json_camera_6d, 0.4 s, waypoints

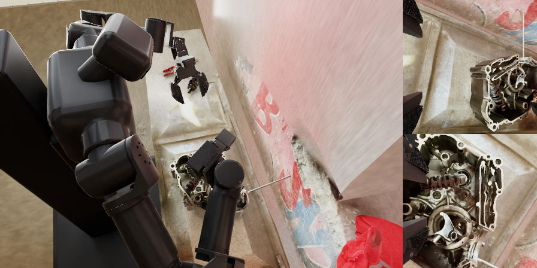R 14 159 962, 4 38 92, 75 60 -28, 56. L -31 -136 1142, 27 88 39, -91 36 -20, 82. Camera 1048, 0 -57 -82
{"right": {"position": [0.014, 0.159, 0.962], "rotation": [0.658, -0.707, 0.260, 0.752, 0.597, -0.279], "gripper": 0.056}, "left": {"position": [-0.031, -0.136, 1.142], "rotation": [0.313, 0.302, -0.900, -0.911, 0.363, -0.195], "gripper": 0.082}}

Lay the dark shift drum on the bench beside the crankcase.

{"right": {"position": [-0.031, 0.139, 1.000], "rotation": [0.618, -0.646, 0.448, 0.776, 0.591, -0.219], "gripper": 0.056}, "left": {"position": [-0.028, -0.078, 1.117], "rotation": [0.130, 0.421, -0.898, -0.989, 0.122, -0.086], "gripper": 0.082}}
